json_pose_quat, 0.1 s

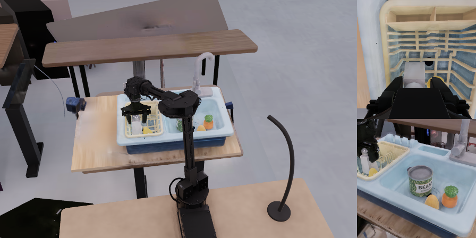R 301 141 66, 2 0 -100, -4 -100 0, 38. Camera -665 147 927, 74 -12 -67, -15 -99 0
{"arm": {"position": [0.301, 0.141, 0.066], "rotation": [0.000, -1.000, 0.019, -0.009], "gripper": 0.038}}

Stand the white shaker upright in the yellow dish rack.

{"arm": {"position": [0.302, 0.142, 0.069], "rotation": [0.001, -1.000, 0.017, -0.011], "gripper": 0.044}}
